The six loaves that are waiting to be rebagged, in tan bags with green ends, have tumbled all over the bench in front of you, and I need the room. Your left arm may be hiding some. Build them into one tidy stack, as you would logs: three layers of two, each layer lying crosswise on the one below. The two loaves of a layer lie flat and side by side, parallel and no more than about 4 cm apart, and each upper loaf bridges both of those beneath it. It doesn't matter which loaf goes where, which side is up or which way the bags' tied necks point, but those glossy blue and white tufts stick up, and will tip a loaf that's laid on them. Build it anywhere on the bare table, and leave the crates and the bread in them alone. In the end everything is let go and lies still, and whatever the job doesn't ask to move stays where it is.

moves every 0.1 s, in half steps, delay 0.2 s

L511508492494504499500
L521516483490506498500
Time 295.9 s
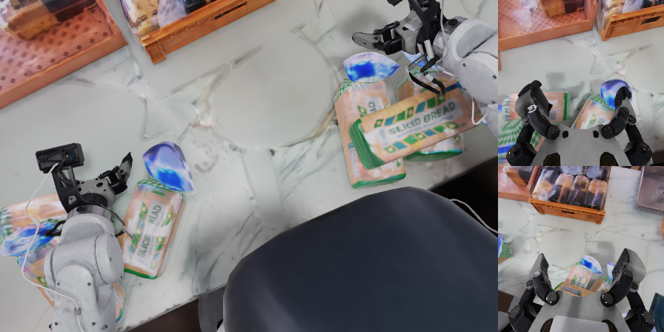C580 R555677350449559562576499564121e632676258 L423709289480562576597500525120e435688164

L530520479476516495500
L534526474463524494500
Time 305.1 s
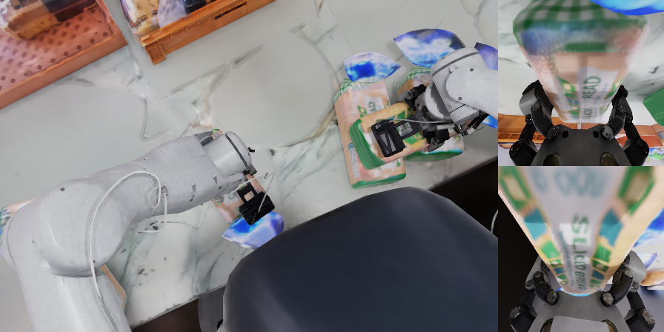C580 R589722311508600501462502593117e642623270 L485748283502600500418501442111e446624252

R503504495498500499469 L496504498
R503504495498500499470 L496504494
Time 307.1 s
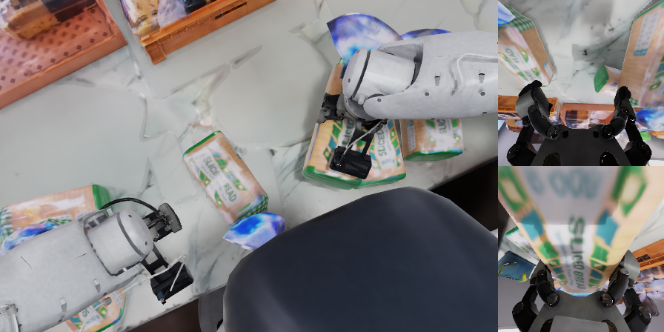C580 R545710309503600502402502520108e608604294 L442717248497599510414503449119e418586211

R413516508497446501490e393474516 L436512415510502502500
R414516511499444502490e378462505 L437514418509502504500
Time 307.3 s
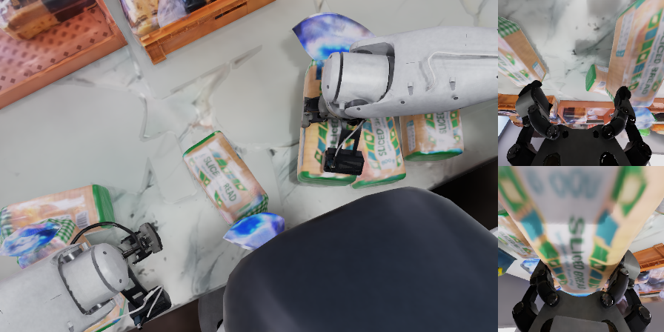C580 R539712310502600502400502505108e601604296 L436717242496599513413503450119e415585203

R420514516501444498490 L438518411508502502500
R421514518501446498490 L436524406510502502500
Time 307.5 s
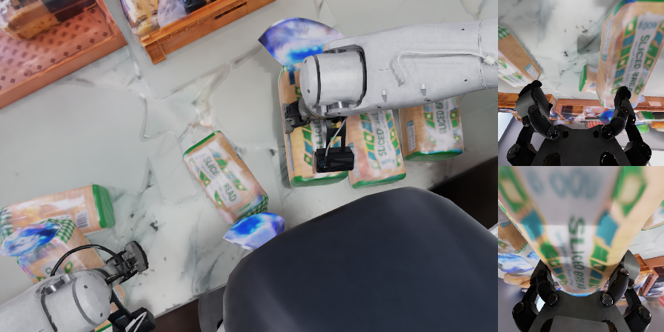C580 R530714310500600501401501485108e591602298 L430718234495598518412504452119e414584196

R415520516500454500490 L440528406507500503500
R412522514500460500490 L446528408504498502500e491512509
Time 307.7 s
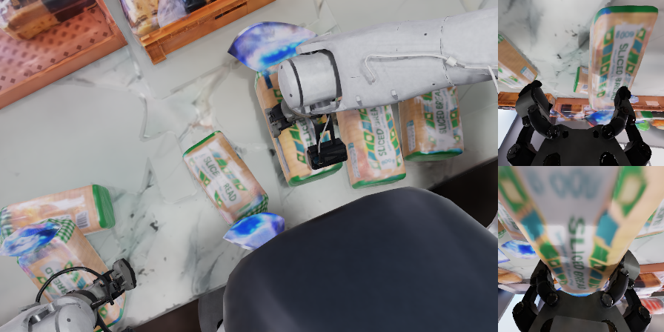C580 R522716312501600501406501465108e580600298 L423720226495597522411506455119e414583192

R427516510500476500490e426516494 L458524430e491514515
R444510507502492501490e446514493 L469520444
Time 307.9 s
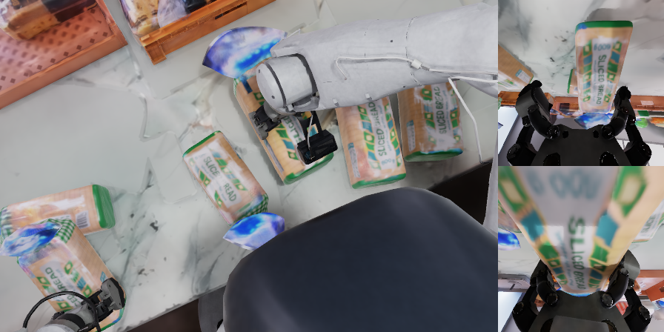C580 R514718313501600500413501450108e571602298 L418723218495596526410507456119e413583191

R472504507 L486510474
R488500503 L497504488
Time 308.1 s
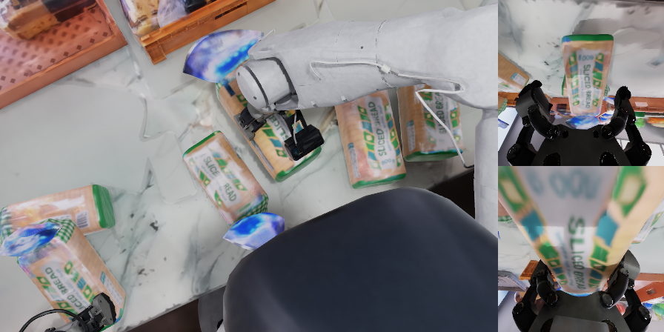C580 R507720314501600500417501444108e564604298 L414725211494596526411506456119e413585193

R493496501
R493496501
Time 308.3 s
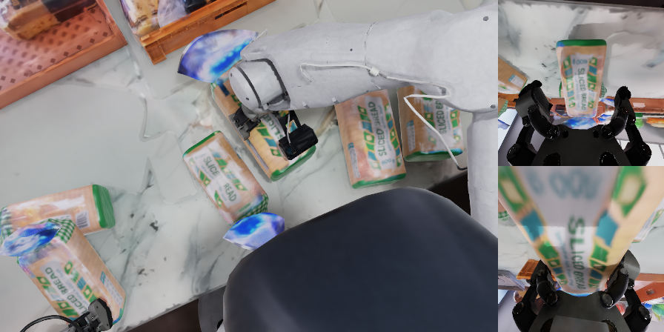C580 R506721314501600501417502444108e562604298 L412726209494597525411506455119e412585193

R492496503
R493496501
R496496500
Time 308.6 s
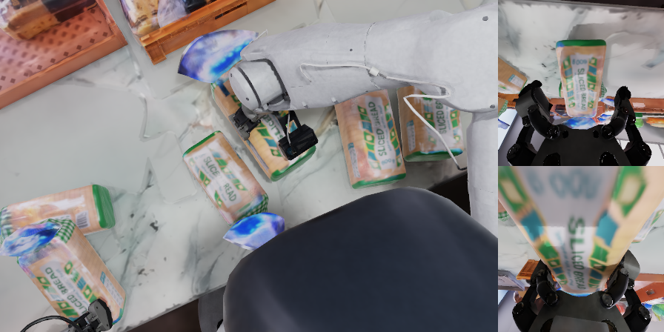C580 R505721314501600501417502444108e562604298 L412726209494597525411506455119e412585193

hold
hold
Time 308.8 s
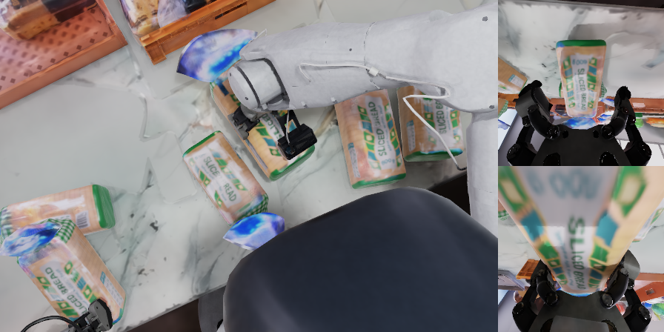C580 R505720314501600501417501444108e562604298 L412726209494597525411506455119e412585193

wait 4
R500512500 L496502509
R500526500 L491504520499500502500
R504544497 L484508534496498503500
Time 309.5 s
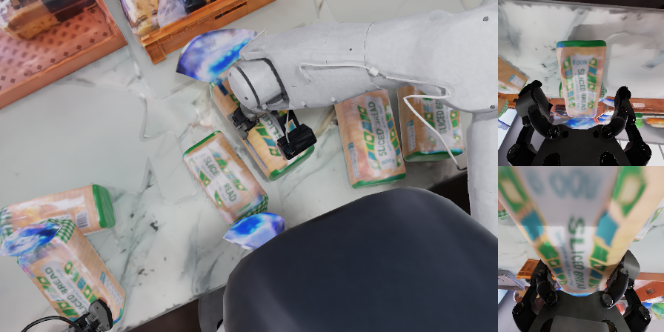C580 R505720314501600501417501444108e562605298 L413726209494597525411506455119e412585193

R505556498 L482510543493498501500
R506568496 L478514552
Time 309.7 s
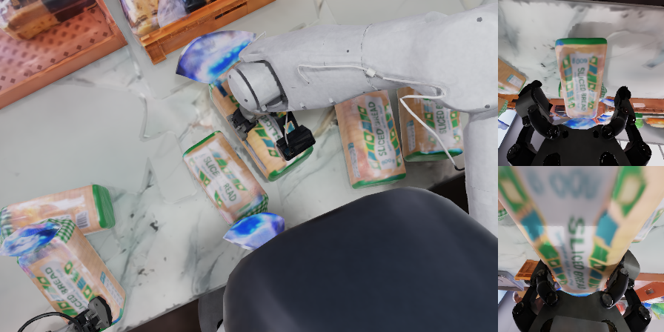C580 R504723314500600501417501444108e561606298 L412727211493597524411505454119e412586193

R506576496 L473518558496500503500
R506578496 L474524552e489526533
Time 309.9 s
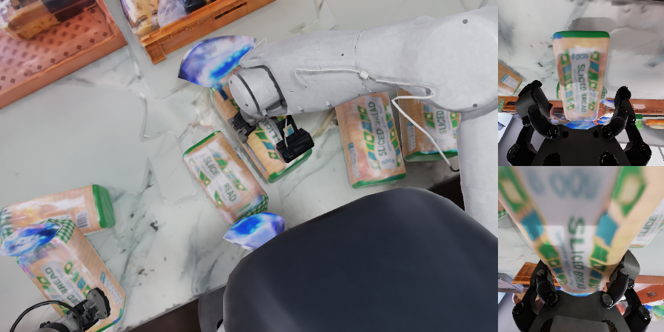C580 R504729314500600501417501444108e560610299 L410728215493597521412504454119e411587194

R505574498 L477528549e488530534
R505562498 L483532532
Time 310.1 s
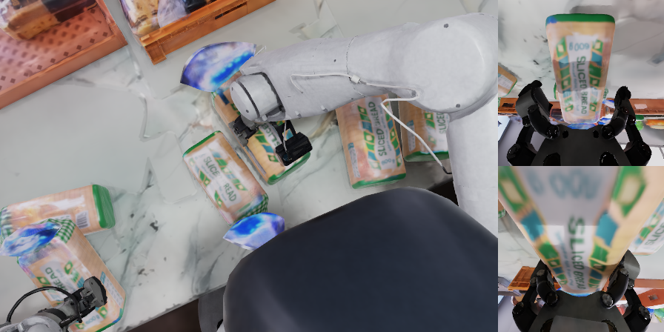C580 R505736314500600501417501444108e558615300 L407730220492598520412503453119e410589195

R505554498e476532495 L489530524
R503540499e477520494 L494524513
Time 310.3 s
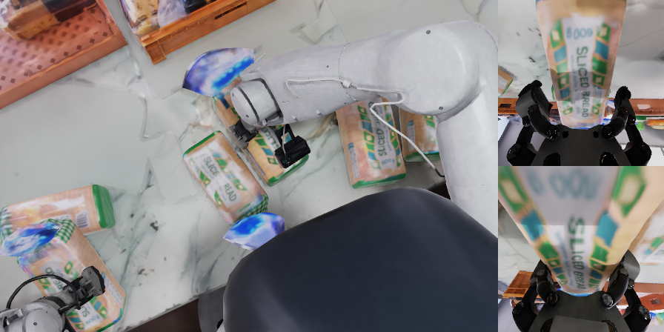C580 R505743314500600501417501444108e556620301 L405733224492598520412502453119e409592198

R504528502 L495516511
R503514504500500500514 L497508505500500500460
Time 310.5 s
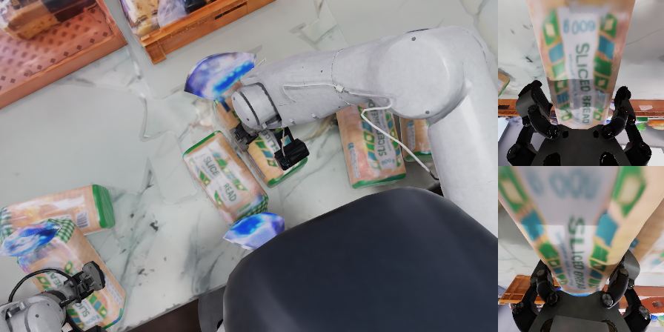C580 R505747313500600501417501444108e554623300 L404736226492598520412502453119e407595200

R504506502500500500512 L500502504501500498460
R504502502500500500510 L504500506501500498468
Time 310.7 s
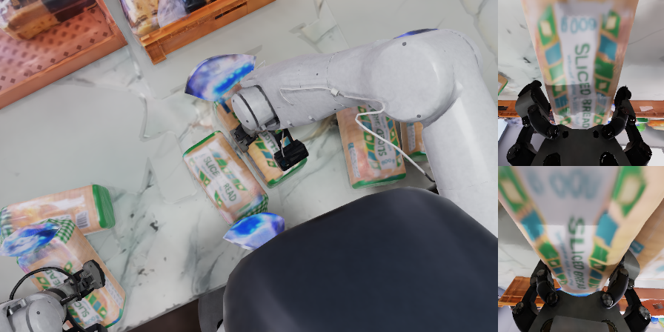C580 R505749313500600501417501444109e553624300 L403737226492598520412502453116e407597200

R504502502 L504500506501500498471
R504504500 L505500504501500498471
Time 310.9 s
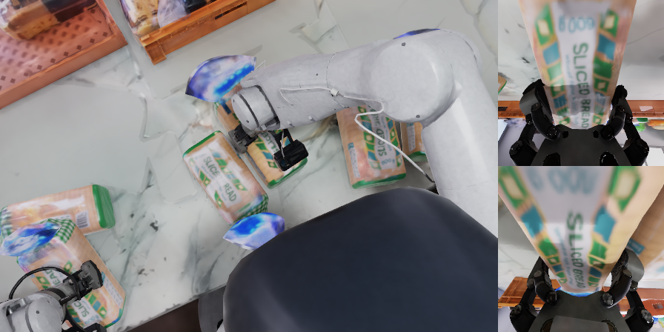C580 R505749313500600501417501444118e553624300 L403737226492598519412502453110e407597200

R504504500 L505500504501500498472
R504504500 L505500504
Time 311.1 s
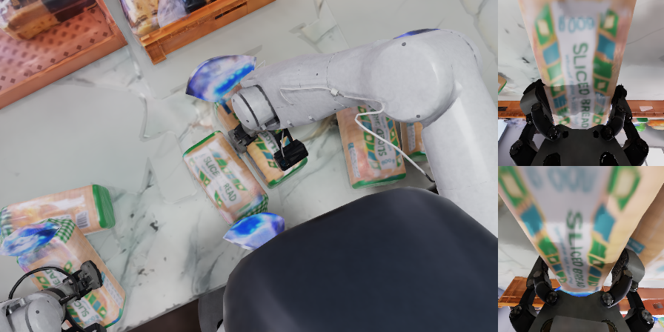C580 R505749314500600501417501444119e553624300 L403737226492598519412502453109e407596200

R503494499 L505480504
R503486499 L504460506
R502468501 L508424512502496501490
R502456501e497456492 L504396520501494503490
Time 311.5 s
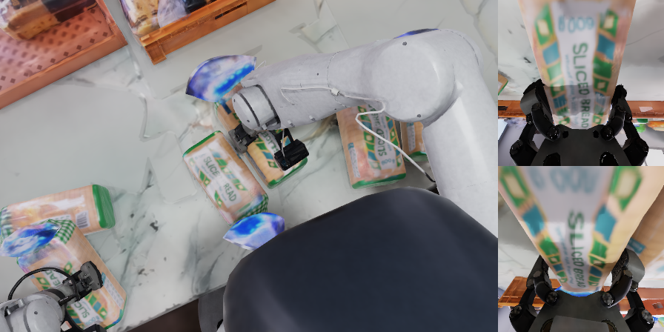C580 R505748314500600501417501444119e554623300 L405734226494598519412503453109e408593199

R502444501e501446489 L525388536496480498490e576402489
R506438501 L539392549495466497490e579414492
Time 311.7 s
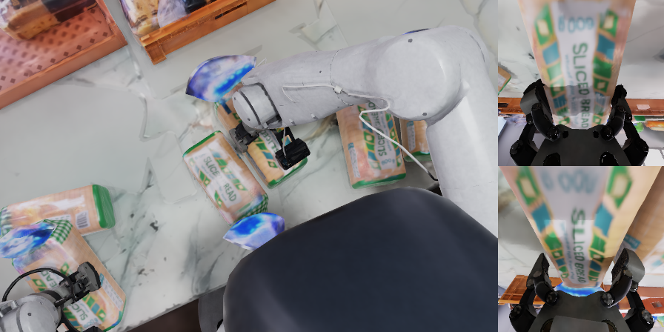C580 R505746313500600501417500444119e554621300 L405728226493598518413503451109e412588198

R521440499 L558420565495464496490
R532444497501504498500 L567446573494462495490
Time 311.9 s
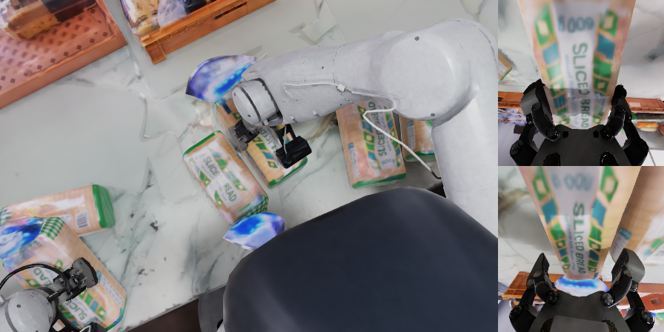C580 R505740313500600501417500444119e554615299 L409717228493599514419502441109e419579197

R550452492501510498500 L572464578493462492490
R561460491500514500500 L570472581495464491490
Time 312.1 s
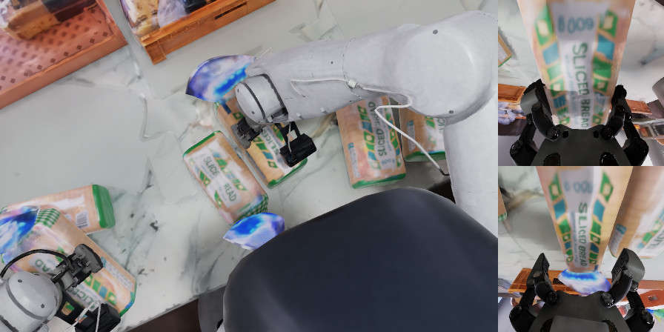C580 R508734313500600501417501444119e557610298 L415710234493599509429502429109e424574197

R576472489500518500500 L565480583495464491490
R581480487500520500500 L565486583495462491490
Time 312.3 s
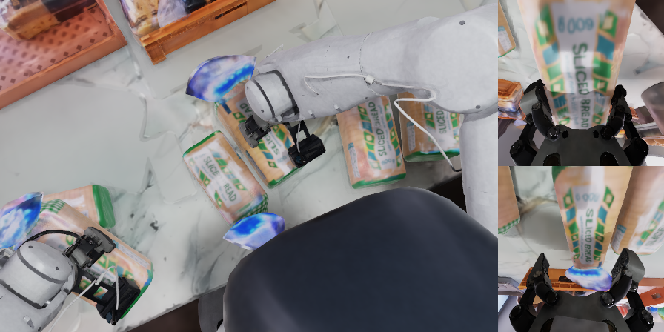C580 R513730312500600501415501447119e562606298 L423707240495600505441501419109e425574200

R586490485498520499500 L564488585498462490490
R586496485498520499500 L565490583498462490490
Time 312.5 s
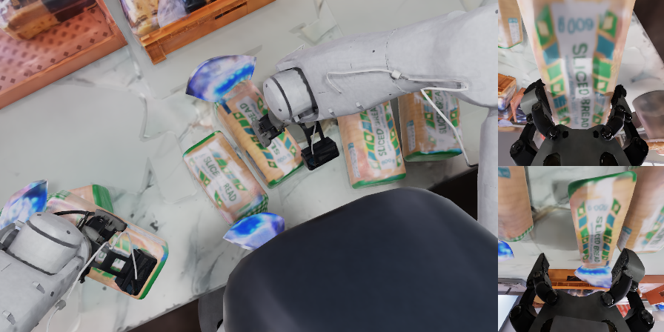C580 R520727311500600501412501453119e569602298 L429706248499600502454501411108e425575205

R589504484501520498500 L566490586499460488490
R589506484501522498500 L569492589499458488490
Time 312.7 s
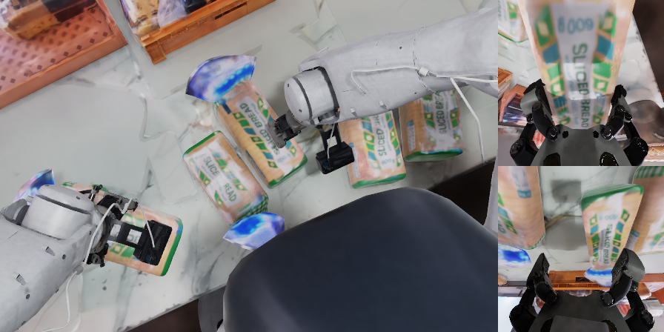C580 R529727310500600501409500459119e576600298 L436705255503600500469501405108e427576211

R588508481498522499500 L569492594500456487490
R587508483498520499500 L572492595501456487490e529520556
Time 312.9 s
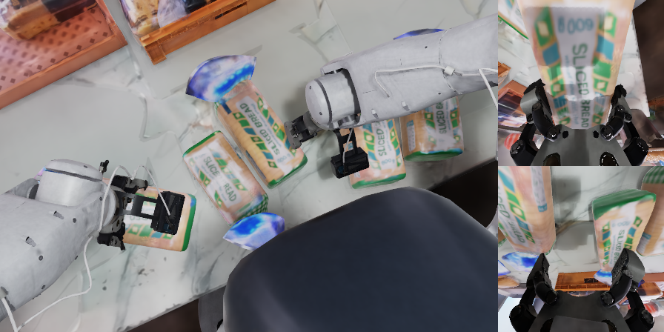C580 R538727308500600501406501466119e583599298 L443704263507600500485501401108e430577217

R587510483498518499500 L573494598504454486490e529524551
R586510485500518500500 L580494599503454484490
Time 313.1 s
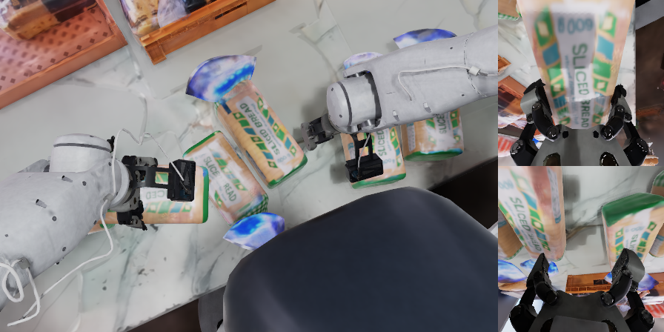C580 R549728306501600501403501475119e591599297 L452704275513599501507501400108e435580225

R582508485500512500500 L580496603505450485490
R575508486 L582496609509448486490
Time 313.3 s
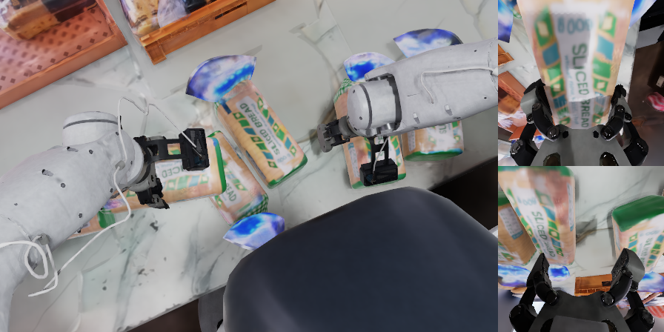C580 R555729305501600501402501479119e596599296 L458703281517598504521500402108e437582228

R562506489 L578498602507462490490e524538544
R553506491 L575498595506474492490e516546543
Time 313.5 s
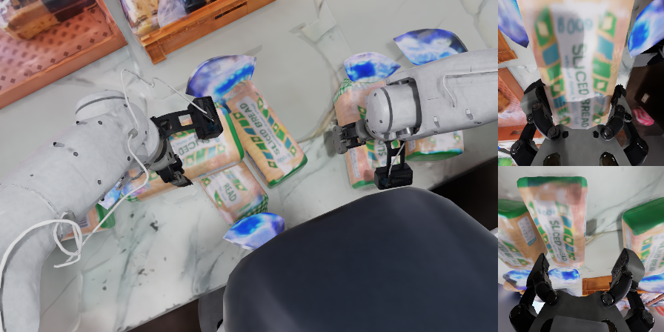C580 R563730304501600501402501482119e601598294 L466703292521597509540500409108e441584234

R536504493 L560498574505486494490
R528502493 L547496555504496495490
